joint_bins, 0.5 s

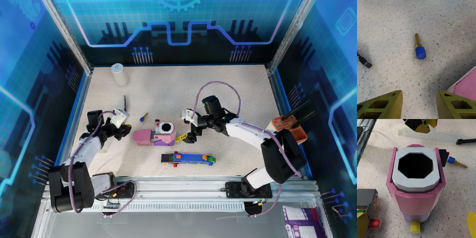R joints 32 86 48 -7 -45 -37, 248 -9 145, 4 87 -49, 100 -3 3, 91. L joints 8 67 28 -11 32 36, 294 258 92, 62 -44 -65, -62 -78 -6, 32. Camera -164 -8 951, 49 1 -87, 0 -100 -2

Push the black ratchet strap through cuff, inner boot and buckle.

128 129 130 125 128 126 255 99 152 103 210 56 57 88
